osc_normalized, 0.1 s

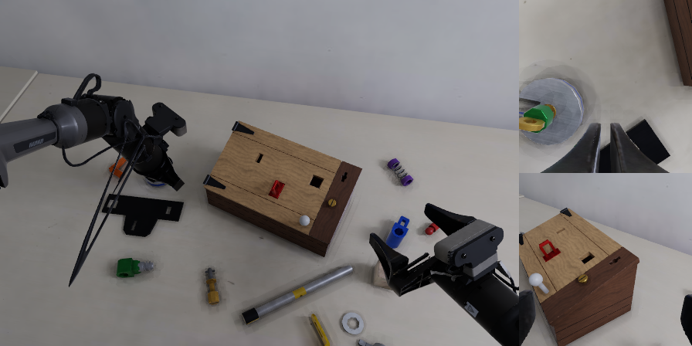R 336 -219 173, 75 62 -24, 64 -77 0, 100. L 431 212 64, 24 -14 -96, -53 -85 0, 7. Camera 9 -63 697, 59 12 -80, 20 -98 0

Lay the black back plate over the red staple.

[0.000, 0.000, 0.000, 0.000, 0.000, 0.000, -1.00, 0.000, 0.000, 0.000, 0.000, 0.000, 0.000, 0.86]
